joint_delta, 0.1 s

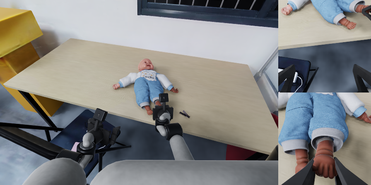R joints 26 -3 -17 -107 -12 24 6, 545 -53 86, 88 8 -46, 9 -100 -1, 27. L joints 50 42 17 -147 21 27 -15, 397 192 137, 78 -36 -51, -42 -91 0, 89. Torso joints 704. Base. Camera 64 60 691, 70 0 -71, 0 -100 0

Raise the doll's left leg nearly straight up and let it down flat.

R502506511540502435496497 B500500500
